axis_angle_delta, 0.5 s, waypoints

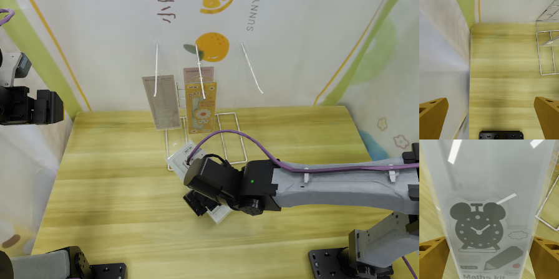R 193 26 109, 50 29 -81, 63 -77 11, 85. L 271 376 315, 47 1 -88, 1 -100 0, 93. Camera -73 52 709, 56 -6 -83, -7 -100 3

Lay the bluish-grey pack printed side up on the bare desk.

right position: -9.7 0.1 -5.6; rotation: -0.55 0.82 0.17 36.8; gripper: 6.6
left position: 0.0 0.0 0.0
